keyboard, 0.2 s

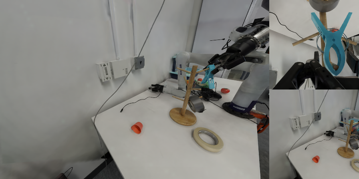R 381 134 438, -72 69 3, -6 -2 -100, 54. Camera 454, -3 45 89, 100 6 0

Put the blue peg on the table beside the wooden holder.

> f1 s1
